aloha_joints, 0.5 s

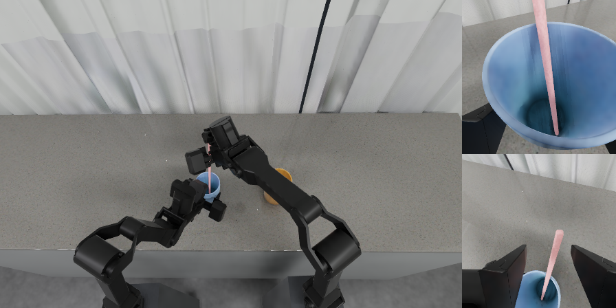R joints 32 103 77 -19 -6 13, 408 25 238, 53 46 -71, 43 -87 -24, 45. L joints -32 106 29 43 0 0, 347 42 90, 71 -43 -56, -51 -86 0, 70. Camera -22 -39 999, 48 0 -88, -4 -100 -2
[-0.550, 1.854, 0.509, 0.750, -0.007, -0.007, 0.81, 0.561, 1.802, 1.341, -0.339, -0.107, 0.235, 0.53]

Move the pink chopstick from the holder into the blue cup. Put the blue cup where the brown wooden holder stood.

[-0.550, 1.854, 0.509, 0.750, -0.007, -0.007, 0.74, 0.554, 1.727, 1.370, -0.443, -0.113, 0.228, 0.53]
